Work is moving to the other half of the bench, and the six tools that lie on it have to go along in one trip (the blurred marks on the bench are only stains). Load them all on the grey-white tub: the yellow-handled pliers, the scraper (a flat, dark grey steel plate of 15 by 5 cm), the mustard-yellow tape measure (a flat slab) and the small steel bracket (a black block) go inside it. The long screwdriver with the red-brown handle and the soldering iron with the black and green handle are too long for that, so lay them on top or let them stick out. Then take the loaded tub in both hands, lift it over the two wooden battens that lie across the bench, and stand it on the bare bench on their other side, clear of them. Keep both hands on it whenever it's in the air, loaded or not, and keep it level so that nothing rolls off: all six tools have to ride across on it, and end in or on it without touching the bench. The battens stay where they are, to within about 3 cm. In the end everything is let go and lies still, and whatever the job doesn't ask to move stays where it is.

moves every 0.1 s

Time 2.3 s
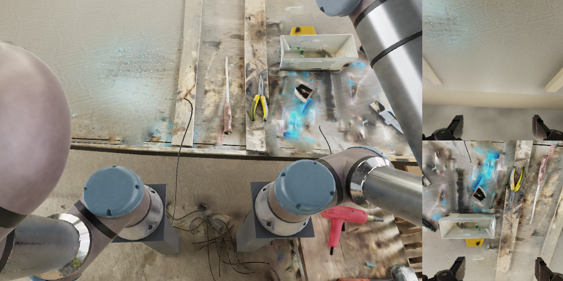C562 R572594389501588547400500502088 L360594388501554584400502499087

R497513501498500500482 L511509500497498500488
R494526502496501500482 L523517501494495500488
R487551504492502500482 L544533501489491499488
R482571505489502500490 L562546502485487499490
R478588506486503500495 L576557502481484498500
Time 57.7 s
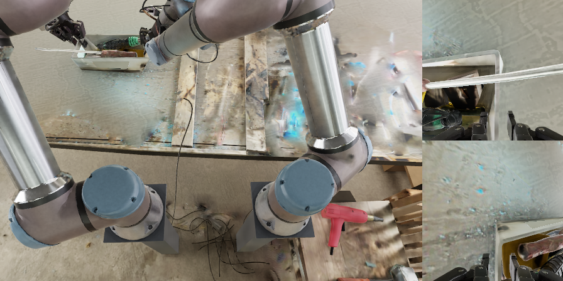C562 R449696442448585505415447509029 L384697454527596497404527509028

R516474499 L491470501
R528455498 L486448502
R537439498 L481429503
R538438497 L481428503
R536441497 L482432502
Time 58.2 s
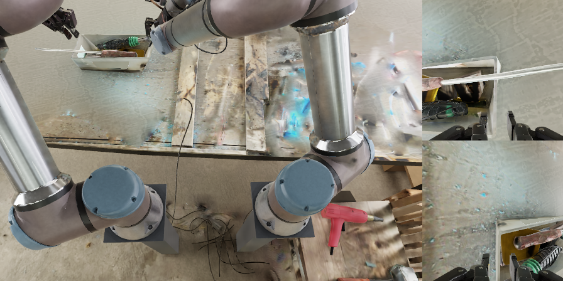C562 R457683441448585505415448509029 L380684455527596496404527509028

R526457498 L486449502
R517471498 L491466501
R509483499 L495479501
R505491499 L497488501
R502495500 L498492501
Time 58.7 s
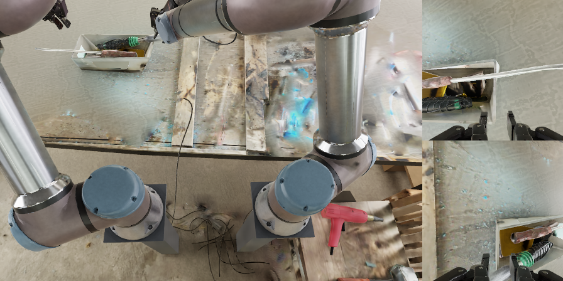C562 R462675441448585505415448509029 L377674455527596496404527509028

R501496500 L499494501
R501497500 L499496501
L499497500
hold
hold
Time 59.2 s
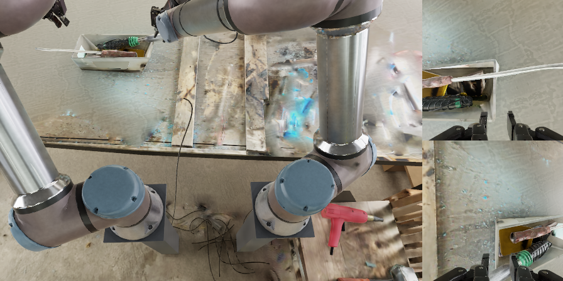C562 R462674441448585505415447509029 L377673455527596497404527509028

hold
hold
hold
hold
hold
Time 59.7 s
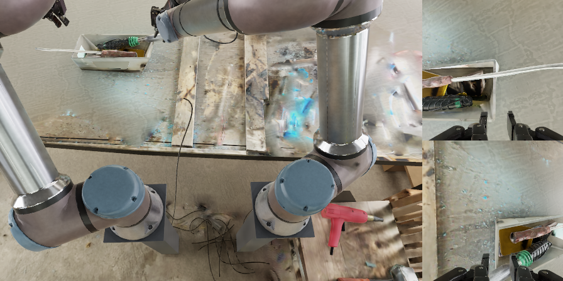C562 R462674441448585505415447509029 L377673455527596497404527509028

hold
hold
hold
hold
hold
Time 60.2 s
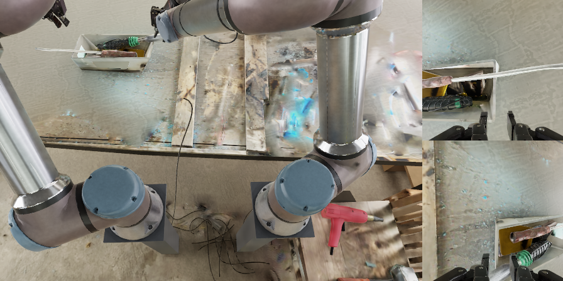C562 R462674441448585505415447508029 L377673455527596497404527509027

hold
hold
hold
hold
hold
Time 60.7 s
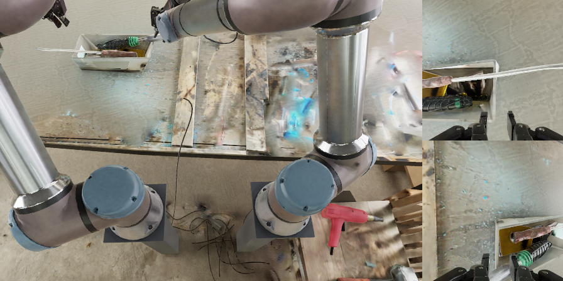C562 R462674441448585505415447508029 L377673455527596497404527509027

done
